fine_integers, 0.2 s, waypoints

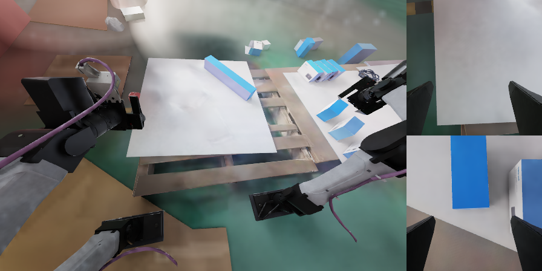R 377 -758 157, 33 -73 -59, -91 -42 2, 86. L 378 260 187, 79 -11 -60, -14 -99 0, 87. Camera 113 57 557, 39 -12 -91, -14 -99 7
37664,-75821,15721,20558,-12997,10215,8567,37791,26050,18706,27515,-1961,13679,8680

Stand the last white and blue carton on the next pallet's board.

37782,-75643,17108,20394,-12968,10456,8654,37802,26028,18709,27532,-1943,13686,8700
